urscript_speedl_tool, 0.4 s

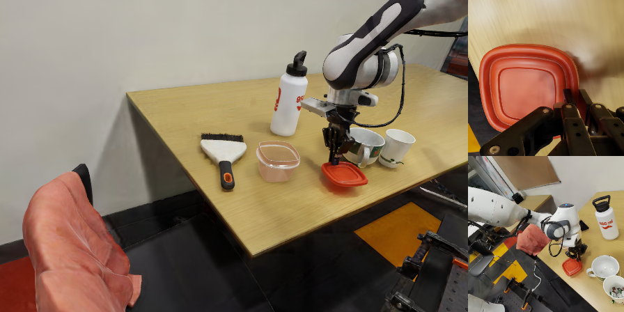R 359 480 780, 8 97 -23, -23 25 94, 11. Camera 534, 7 54 84, 99 -12 0

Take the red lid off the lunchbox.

speedl(in_tool([-0.003, 0.008, 0.041, -0.01, 0.00, 0.01]), a=5)
rq_move(254)
